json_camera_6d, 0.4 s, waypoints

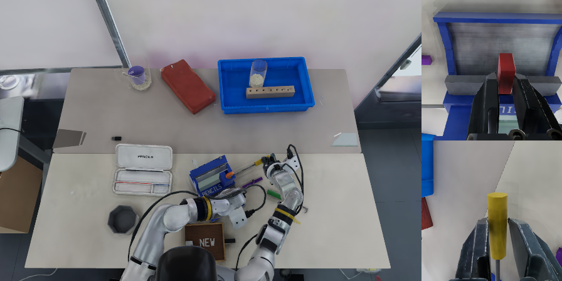R 192 73 1057, -19 -32 93, 33 87 37, 16. L 45 205 990, -10 22 97, -89 42 -19, 12. Camera 1039, 0 -42 -91
{"right": {"position": [0.192, 0.073, 1.057], "rotation": [0.924, -0.376, 0.062, 0.329, 0.869, 0.370], "gripper": 0.016}, "left": {"position": [0.045, 0.205, 0.990], "rotation": [0.450, 0.879, -0.157, -0.888, 0.421, -0.187], "gripper": 0.012}}

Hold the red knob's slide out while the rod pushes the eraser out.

{"right": {"position": [0.181, 0.080, 1.055], "rotation": [0.926, -0.371, 0.069, 0.321, 0.871, 0.373], "gripper": 0.000}, "left": {"position": [0.045, 0.205, 0.990], "rotation": [0.450, 0.879, -0.157, -0.888, 0.421, -0.187], "gripper": 0.000}}
